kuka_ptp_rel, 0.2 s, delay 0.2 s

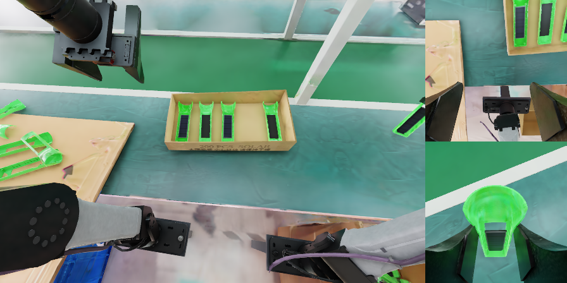R joints -44 116 90 -9 -22 -12, 441 -552 150, 81 -25 -54, -32 -94 -5, 43. L joints 12 86 110 -87 5 9, 277 258 312, 44 1 -90, 3 -100 0, 87. Camera 23 28 549, 46 8 -88, 13 -99 -2

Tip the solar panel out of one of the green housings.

R: PTP_REL {A1 -1.15, A2 3.50, A3 2.76, A4 2.57, A5 -0.37, A6 0.77}
R: GRIP(0.0)
